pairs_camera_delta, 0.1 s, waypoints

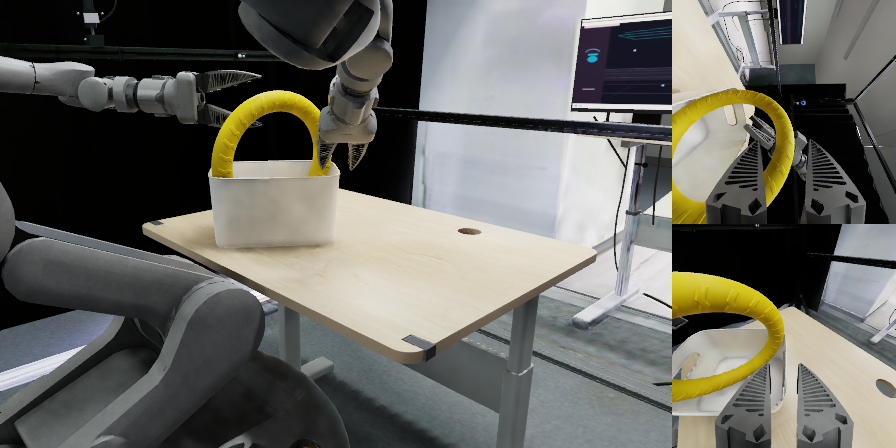R 3 -126 1091, -13 43 89, 99 1 14, 49. L -165 -248 1081, 98 9 -19, 3 -95 -31, 83. Camera 353, 0 -96 -28

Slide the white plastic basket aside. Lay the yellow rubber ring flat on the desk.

R: position x=-2 y=+16 z=+15 rotation rx=+0.7 ry=-0.8 rz=+0.0 grip=+1 | L: position x=+27 y=-1 z=-5 rotation rx=+0.4 ry=+0.1 rz=-0.3 grip=+2
